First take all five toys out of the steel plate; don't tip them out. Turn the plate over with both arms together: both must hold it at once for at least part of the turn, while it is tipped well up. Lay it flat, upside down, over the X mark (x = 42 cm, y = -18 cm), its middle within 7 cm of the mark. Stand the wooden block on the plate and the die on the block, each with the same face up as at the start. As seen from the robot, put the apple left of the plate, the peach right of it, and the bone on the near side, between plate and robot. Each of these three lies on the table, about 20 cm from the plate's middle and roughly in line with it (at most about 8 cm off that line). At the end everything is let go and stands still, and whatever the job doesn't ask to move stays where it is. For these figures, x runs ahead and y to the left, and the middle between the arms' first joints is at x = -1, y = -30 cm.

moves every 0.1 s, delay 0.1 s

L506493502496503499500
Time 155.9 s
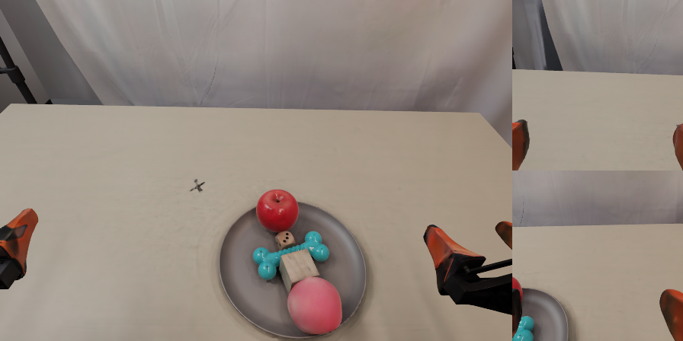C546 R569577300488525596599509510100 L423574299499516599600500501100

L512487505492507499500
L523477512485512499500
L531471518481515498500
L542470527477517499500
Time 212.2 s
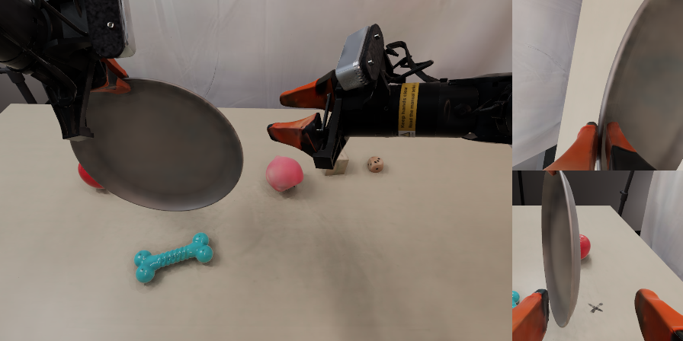C546 R509558331413531539536486592062 L461550333523572566516564425004

R498505496 L503481505507500496498
R498505496 L503481505507500496498
R498505496 L503481505508500496498
R498504496 L503481505507500496498
R498502497 L503481505507500496498
L503481505507500496498
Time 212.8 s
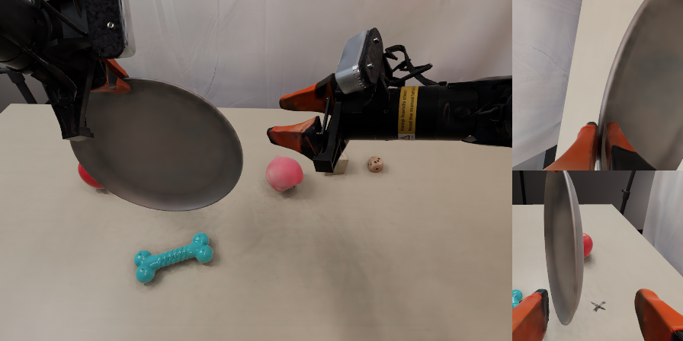C546 R509559330413532538536487593062 L461550333522572566516564425004

L503481505507500496498
L503481505507499496498
L503481505507499496498
R490506503498500500500 L503481505507499496498
R481511506496500500500 L503481505507500496498
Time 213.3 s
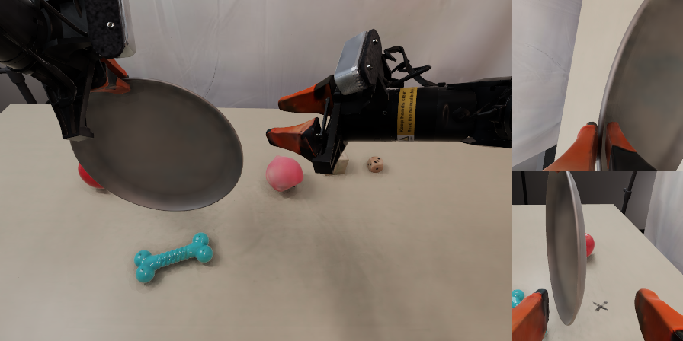C546 R508559330413532537535488593062 L461550333522572566516564425004

R468518513495501500500 L503481505507500496498
R460521521495502500500 L503481505507500496498
R463518523497502500494 L503481505508500496498
R469514521500502499494 L503481505508500496498
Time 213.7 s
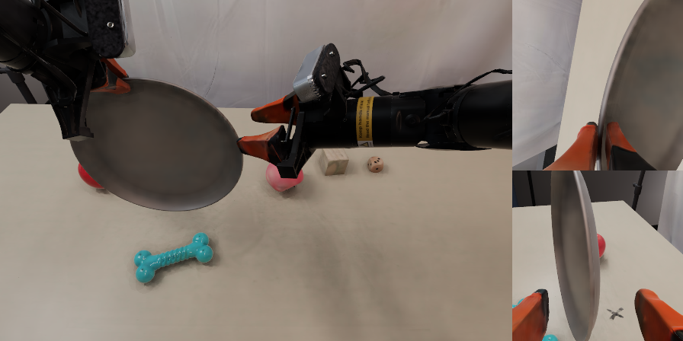C546 R497565331412534533534495594061 L461550333522572566516564425004

R479508517 L503481505507500496498
R484506515502502499500 L503481505507500496498
R492503512502502499460 L503481505508500496498
R496502509502502499460 L503481505507500496498
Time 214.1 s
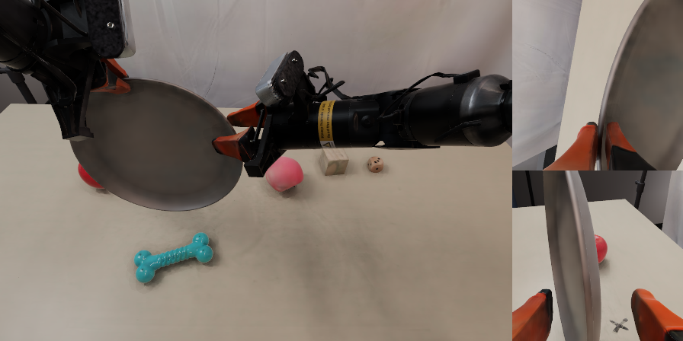C546 R490568335412534533534496594049 L461550333522572566516564425004

R499501508502502499460 L503481505507500496498
R500500507502501499478 L503481505507500496498
R500501507501501499491 L503481505507500496498
R501500507498502500492 L504481505508500496498
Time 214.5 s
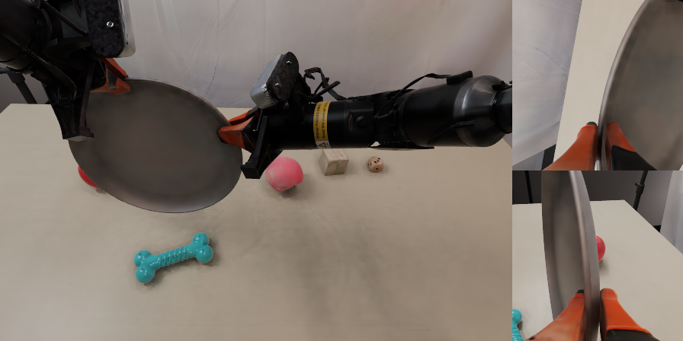C546 R489568335412534534533492594009 L461550333522572566517564425004

R501500507498502501493 L504482505508500497498
R501501507498503501493 L503484505507500497498
R501501507501503501493 L503484502510500497498
R501501507505503501493 L503485499514500497498
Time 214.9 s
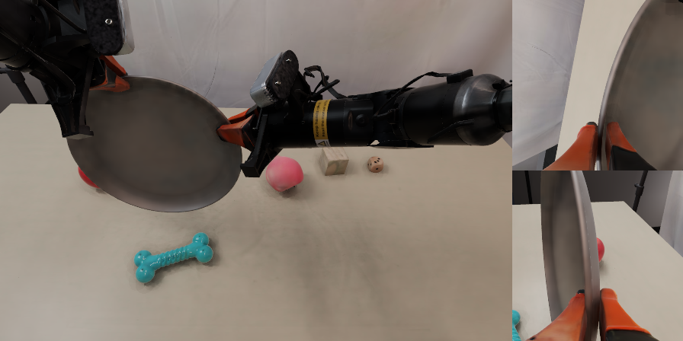C546 R489568335412533534533491594009 L461549333523571567517565426004

R501501506512502500493 L503487493520500497498
R502502506517503500493 L504489488525501497498
R502502506520503501493 L504490486528501497498
R503501506521503501493 L505490486529502498498
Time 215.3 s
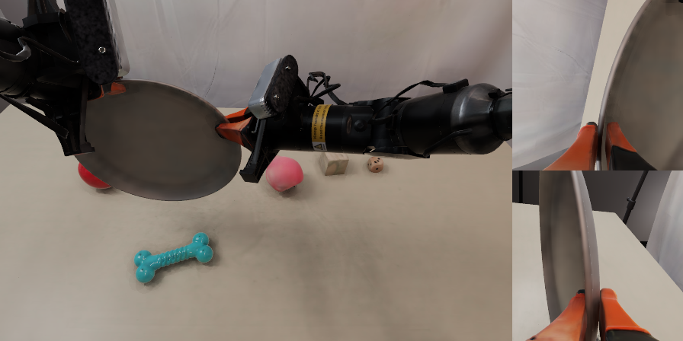C546 R488567336412527539533474591009 L460549330522557579519577439004

R503501506518503502493 L505490488525502498498
R503501505514503502493 L504491489522502498498
R502503505507502501493 L503491493515502498498
R502504504 L502490496509502498498
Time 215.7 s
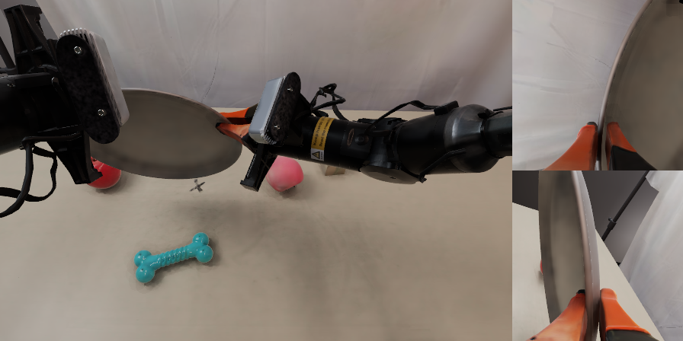C546 R489565336412517545533453582008 L461549327522536590518590460004

R501505504497502501493 L502490498505501498498
R501506504496502501493 L502491498503501499498
R502506504496502501493 L502491498503501499498
R502507504496502501493 L502491498503501499498
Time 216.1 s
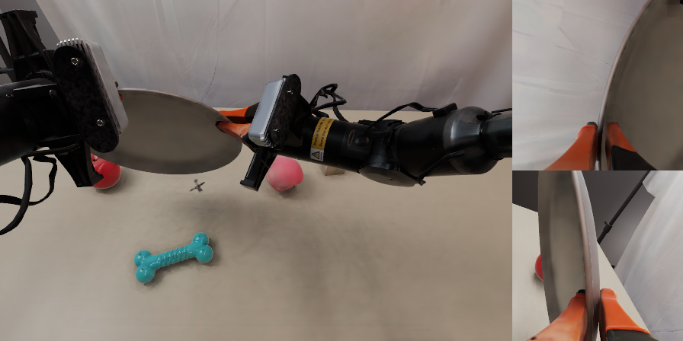C546 R488564337412515546533451581008 L461549326523533592518591463004

R502507504496502501493 L503491498503501499498
R502507504496502501493 L502492498503501499498
R502507504496502501493 L502491499503501498498
R501507504496502501493 L502492499503501498498
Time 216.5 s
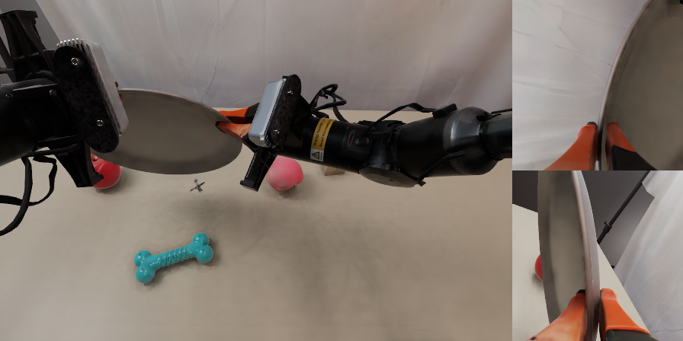C546 R488564336412515546534451580008 L461549326523533592518591463004

R502506504496501501493 L503492499503501498498
R502506503496501501493 L503492499503501498498
R502506503496501501493 L503491499503501498498
R502506503496501501493 L503491499503501498498
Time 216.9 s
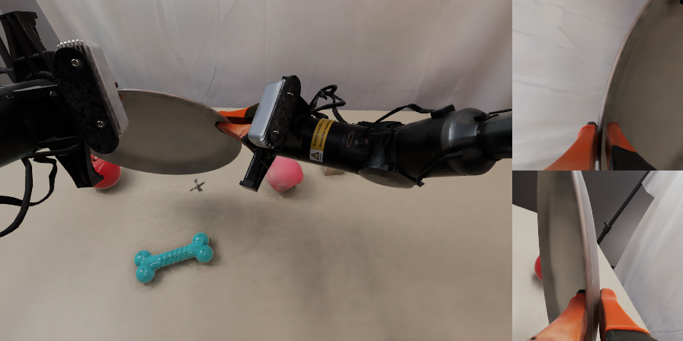C546 R488565337412514546534451580008 L461549326523533592518591463004

R502506503496502501493 L503491498503501498498
R502506503496502500493 L503491498503501498514
R502506503496501500493 L502491498503501499514
R502506502497501500494 L501491496502501499525
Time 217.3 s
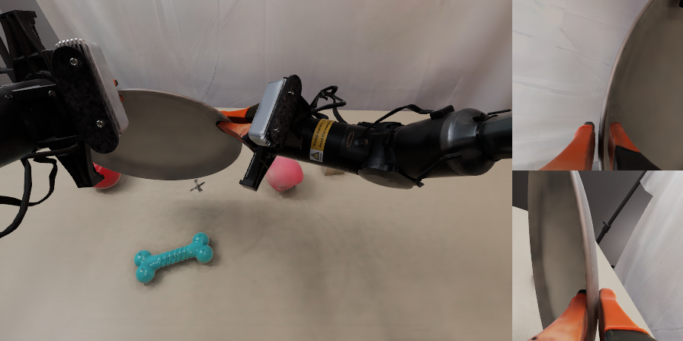C546 R489565337413515547536455581006 L462548326524532592519591463012

R500503499 L498492495502500500516
R499501499502499498500 L494490490502500500511
R498499500503499498500 L490489485501499501505
R496501502506499495496 L480487483501498501506
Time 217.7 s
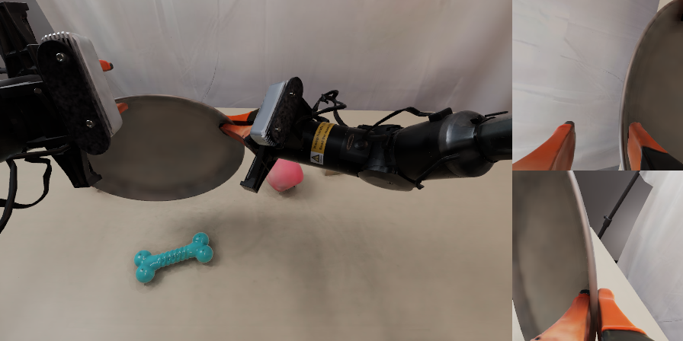C546 R490567338414517547537457582005 L462545323528530591519592465035

R492500504510499493496 L472489483
R487499508517499489496 L464502493494491499500
R483498513522500486496 L458515503488484497500
R480496518526501483496 L450527507482477494500
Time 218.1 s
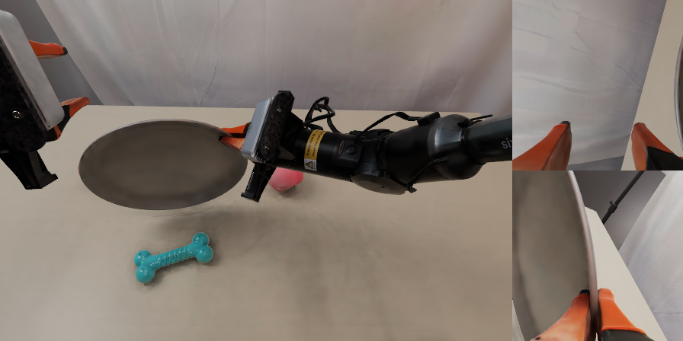C546 R488574338416525548529446579005 L454541319524530592523591465040

R478496520528501481496 L447533506479474491500
R478497521530502480496 L449537502477473488500
R480504521529502478496 L452540499476474486500
R482510520529503476496 L459541495477475483505
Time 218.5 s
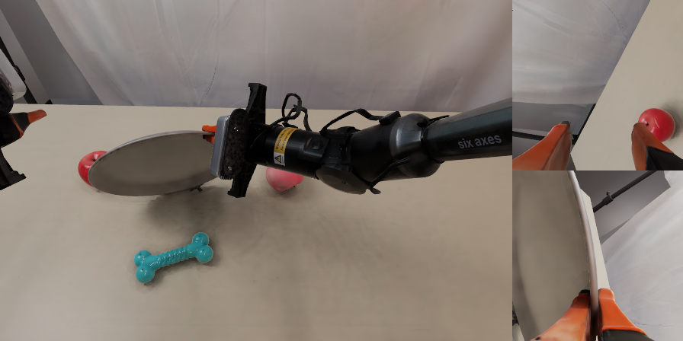C546 R481575343421527556515421559005 L437548321503546589545579457040

R484515520527504474496 L465541493478476481505
R486520518526504474496 L471540493479477478500
R489524517524504473496 L476539493481478477500
R492528514515503480496 L481540494483478475500
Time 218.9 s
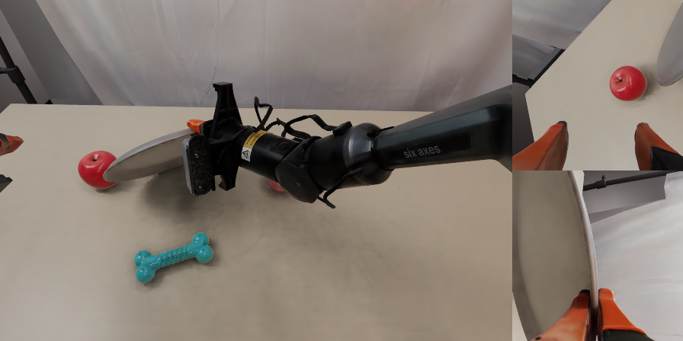C546 R474576348429524567496405530005 L425559319493565576572556459045

R494533512508502485496 L485540495484478474500
R498534508502501491496 L488544496485477474506
R500535503498500493496 L490549496485477473506
R504539497496499492514 L493552496485478476500
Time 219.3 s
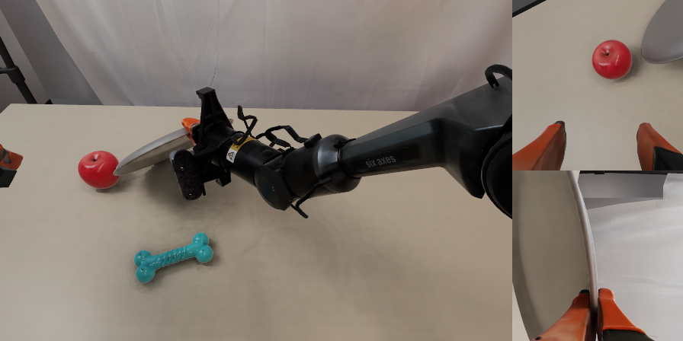C546 R472579352433520572489402517005 L419569319496576565593527475049

R507542493494499490500 L496551496487479479500
R512550487492499488500 L498544495489484485500
R513540485493499490494 L500537494490487488500
R511535486494499492500 L500525495493492493500
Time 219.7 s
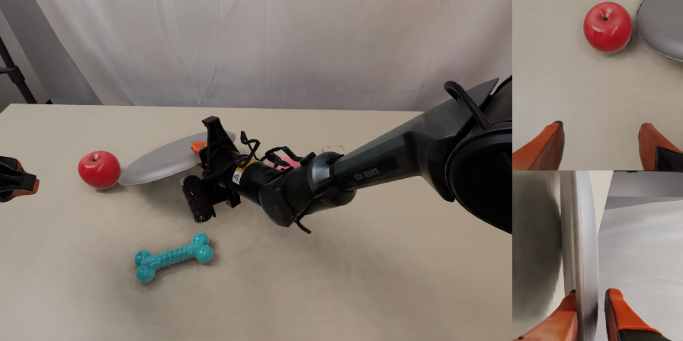C546 R475594349436533570479406525016 L417582319500584554600504493050

R510536487494499492504 L501517495495495496500
R510542487492499491511 L501512495496498498500
R510548487490498489509 L501511495496499498500
R506538491492498491509 L501510495496499499500
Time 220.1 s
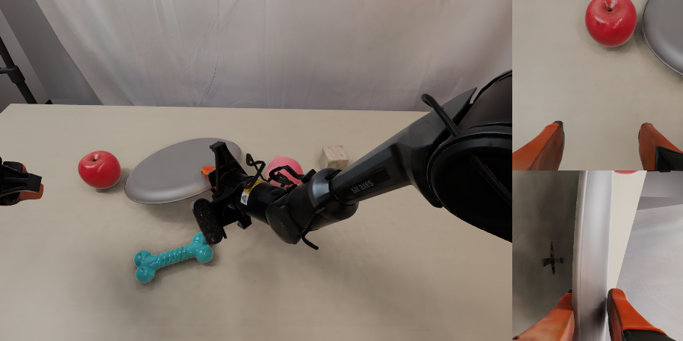C546 R479607344439544566471410533023 L417585319501585553600500498050

R503529494493499493506 L502510495496499499500
R501518496495498494521 L502510495496500499500
R499510497496498495519 L501510495496500499500
R498501498498498497521 L501510495496500500500
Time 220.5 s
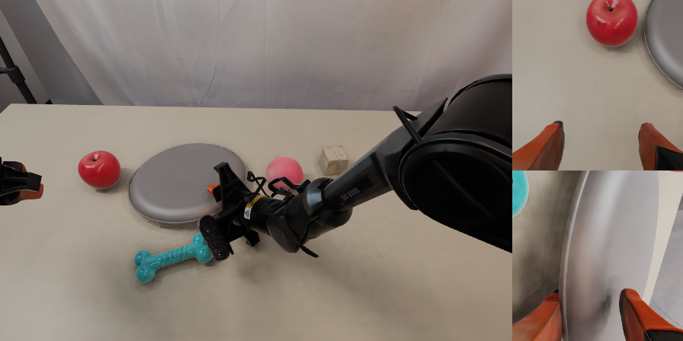C546 R482618342444555562463417541044 L417585319501585553600500499050

R498496498499498498513 L501510495496500500500
R500494497501498499506 L501510495496500500500
R504497493 L501510495496500500500
R506497490 L501510495496500500500
